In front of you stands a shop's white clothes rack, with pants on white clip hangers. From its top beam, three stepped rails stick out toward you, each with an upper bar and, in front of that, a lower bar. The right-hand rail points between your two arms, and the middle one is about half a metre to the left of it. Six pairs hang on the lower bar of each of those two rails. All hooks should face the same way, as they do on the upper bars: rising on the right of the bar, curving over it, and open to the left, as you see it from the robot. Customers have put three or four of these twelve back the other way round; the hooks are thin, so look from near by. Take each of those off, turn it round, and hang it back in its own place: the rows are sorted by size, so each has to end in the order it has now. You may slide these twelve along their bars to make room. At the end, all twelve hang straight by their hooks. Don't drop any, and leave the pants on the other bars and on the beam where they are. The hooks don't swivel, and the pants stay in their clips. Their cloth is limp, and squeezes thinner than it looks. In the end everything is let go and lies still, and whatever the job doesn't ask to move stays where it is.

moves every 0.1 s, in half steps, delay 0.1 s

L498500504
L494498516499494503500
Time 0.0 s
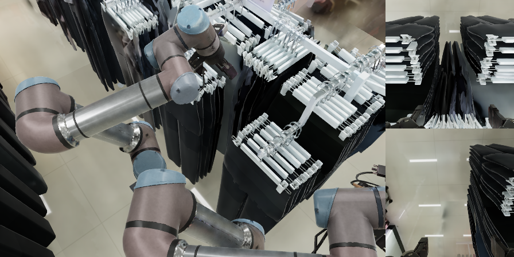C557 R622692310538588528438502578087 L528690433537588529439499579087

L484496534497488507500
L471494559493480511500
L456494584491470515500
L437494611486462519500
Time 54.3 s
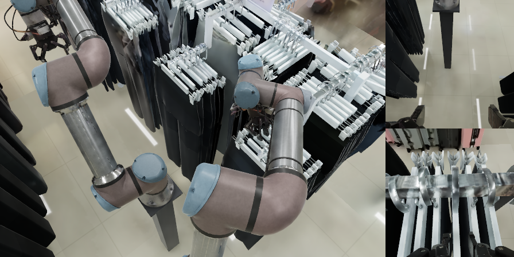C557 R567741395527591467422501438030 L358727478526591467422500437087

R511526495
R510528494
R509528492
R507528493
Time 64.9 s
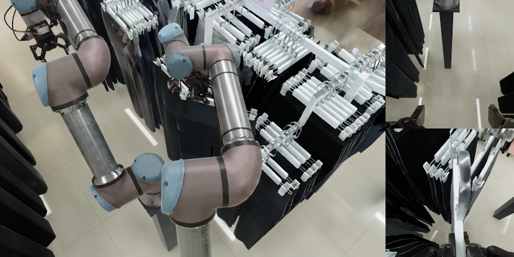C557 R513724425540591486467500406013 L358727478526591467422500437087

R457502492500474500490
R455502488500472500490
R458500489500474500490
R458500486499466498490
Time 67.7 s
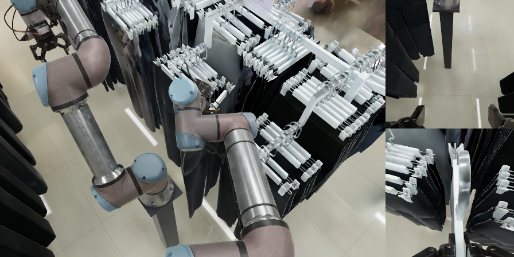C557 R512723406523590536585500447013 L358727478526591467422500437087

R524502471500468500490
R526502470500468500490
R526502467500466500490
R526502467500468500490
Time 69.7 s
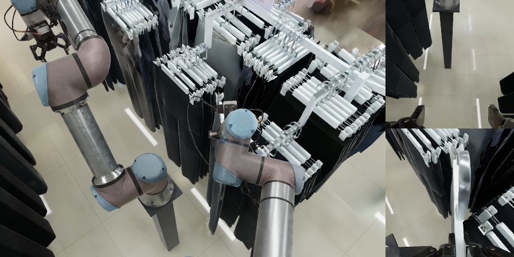C557 R529723385496590543600500509013 L358727478526591467422500437087

R530502465500476500490
R531502464500476500490
R533502463500474500490
R527502468498478501490
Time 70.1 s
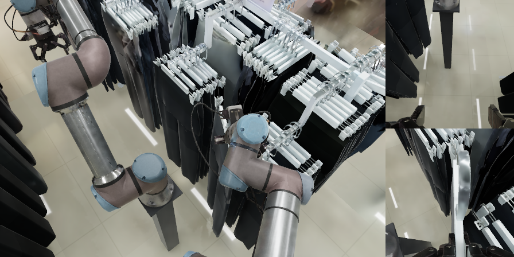C557 R532723381492590543598500519013 L358727478526591467422500437087

R527504468498480501490
R527504468498480501490
R531504466500480500490
R532502465500480500490
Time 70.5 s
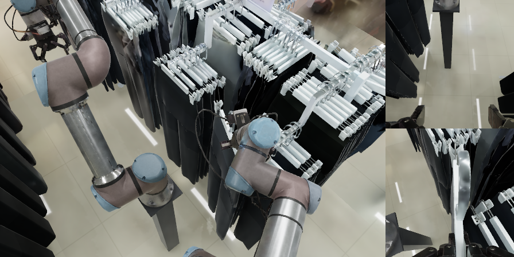C557 R535723377488590542596500528013 L358727478526591467422500437087

R534502464500480500490
R533502463500480500490
R532502465500480500490
R532502465501482502490
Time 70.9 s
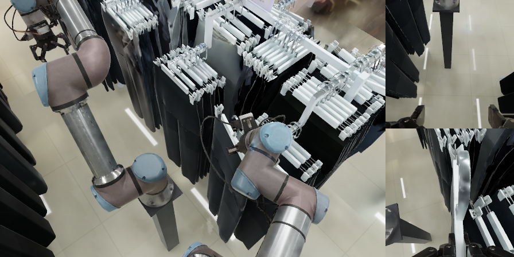C557 R539723373485590541593499536013 L358727478526591467422500437087

R532502465501482502490
R532502465501484502490
R531504464500484500490
R533504463500484500490
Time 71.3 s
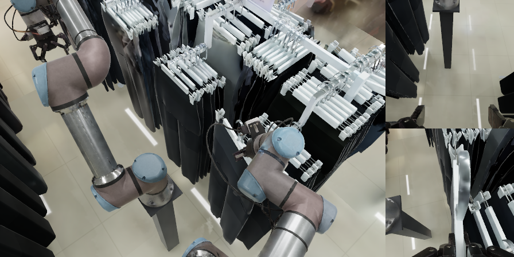C557 R543723369482590540591500542013 L358727478526591467422500437087

R533504463498484501490
R534502464498484501490
R532502465498484501490
R534500467500486500490
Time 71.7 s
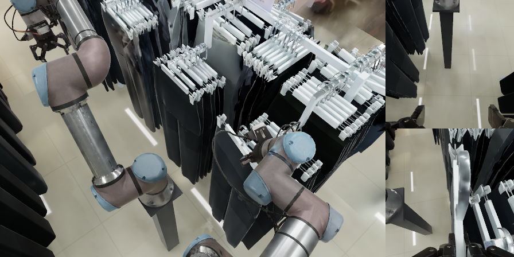C557 R547724364479590538587500548013 L358727478526591467422500437087

R535500466500486500490
R535500466501486502490
R535500466501486502490
R535500466501486502490
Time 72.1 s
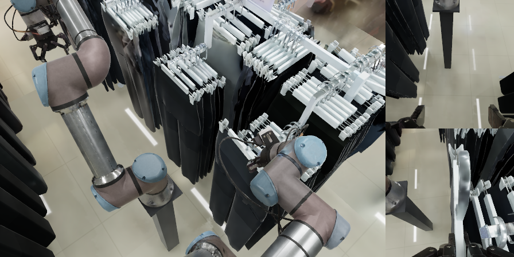C557 R551724360477590537584500554013 L358727478526591467422500437087

R535500466500488500490
R535500466500488500490
R534500467500488500490
R534500467500490500490
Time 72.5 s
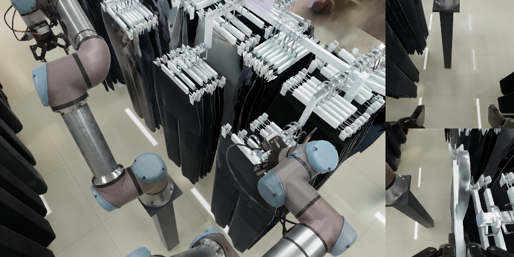C557 R555724356475590535581500558013 L358727478526591467422500437087

R534500467500490500490
R535500466500490500490
R535500466500490500490
R537502465500490500490
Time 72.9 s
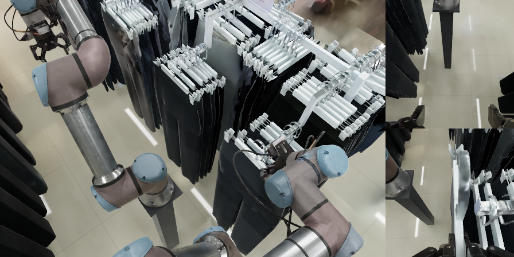C557 R559724352473590534579500562013 L358727478526591467422500437087

R537502465500490500490
R537502465500490500490
R534502467500490500490
R535502469501492502490
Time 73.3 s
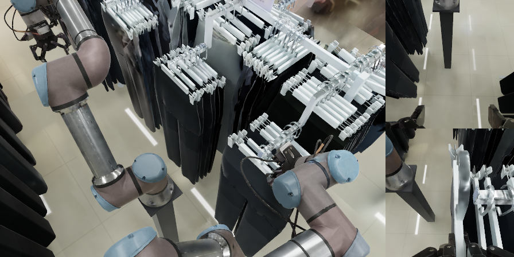C557 R564724348472590533576500565013 L358727478526591467422500437087

R536502468501492502490
R536504468501492502490
R538504467500492500490
R538504467500492500490
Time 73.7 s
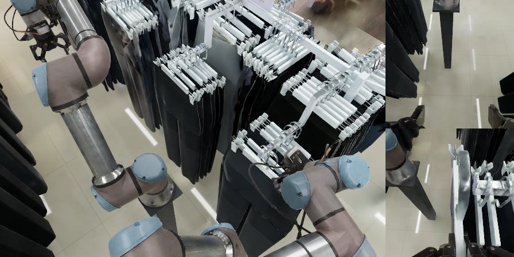C557 R568724344471590533574500568013 L358727478526591467422500437087

R538504467500492500490
R538504467500492500490
R535502469500492500490
R536502468500494500490
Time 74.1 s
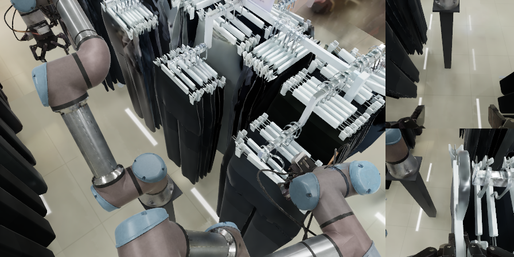C557 R572724340470590532571499570013 L358727478526591467422500437087

R536504468498494501490
R536504468498494501490
R538504467499494503490
R538504467501494502490
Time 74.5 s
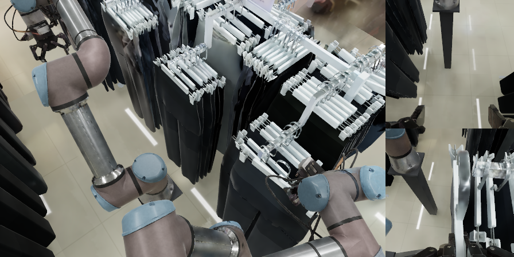C557 R576725337469590531569500572013 L358727478526591467422500437087

R538504467501494502490
R538504467500494500490
R538504467500494500490
R538504467500494500490
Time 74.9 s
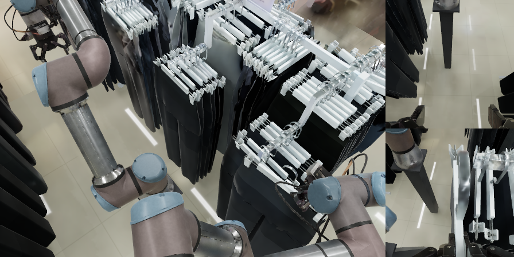C557 R581725333468590530568500574013 L358727478526591467422500437087

R539504468500494500490
R539504468
R539506468500494500490
R541506467
